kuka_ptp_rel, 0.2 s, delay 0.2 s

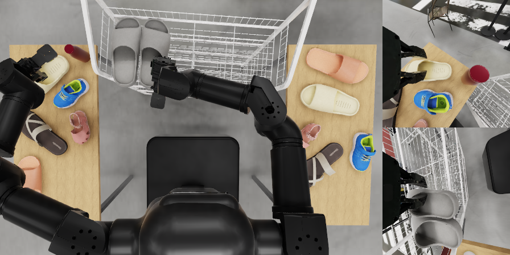R joints -71 -1 102 -70 34 2 64, 494 120 50, 35 6 -94, 16 98 12, 23. L joints -66 68 -96 -74 21 42 -35, 466 625 33, 21 28 -94, -75 -57 -34, 39. Camera 301 7 1109, -6 1 -100, 1 -100 -1

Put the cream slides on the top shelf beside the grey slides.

R: PTP_REL {A1 0.31, A2 -0.04, A3 -0.46, A4 0.05, A5 0.43, A6 -0.17, A7 0.18}
R: GRIP(24.5)
L: PTP_REL {A1 -0.02, A2 0.08, A3 -0.54, A4 1.35, A5 -1.24, A6 -2.43, A7 -0.68}
L: GRIP(40.0)
